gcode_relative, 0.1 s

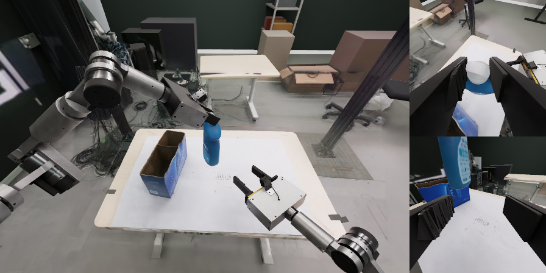R 613 -139 191, 82 53 -21, 53 -85 -2, 72. L 706 -18 371, 35 -67 -65, -89 -45 -1, 30. Base. Camera 296 -2 680, 72 1 -69, 1 -100 0

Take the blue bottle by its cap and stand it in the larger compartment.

T1 G91 G1 X1.1 Y-17.8 Z-9.7 A-0.9 B-0.3 C2.1 S71.3
T2 G91 G1 X0.3 Y24.2 Z4.3 A0.3 B-0.3 C-4.6 S0.0
